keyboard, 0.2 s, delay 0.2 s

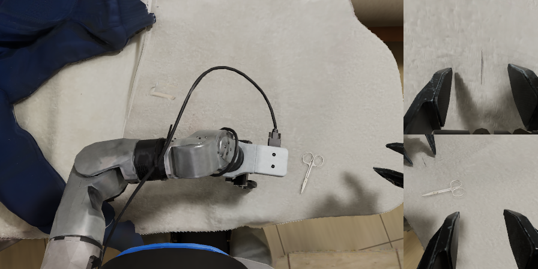R 304 559 105, -59 67 45, 58 -3 82, 39. L 102 669 105, 49 87 -6, -14 1 -99, 49. Camera 710, 0 97 25, 100 0 0

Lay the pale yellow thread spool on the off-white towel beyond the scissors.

L> a33 r15 w8 q4 l3
